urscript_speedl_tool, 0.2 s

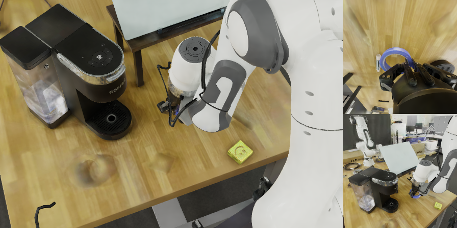R 15 1113 745, -11 98 19, -85 1 -53, 17. Camera 1176, 0 84 55, 100 0 0

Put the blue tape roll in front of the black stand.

speedl(in_tool([-0.027, -0.034, 0.043, -0.03, 0.01, -0.08]), a=5)
rq_move(254)
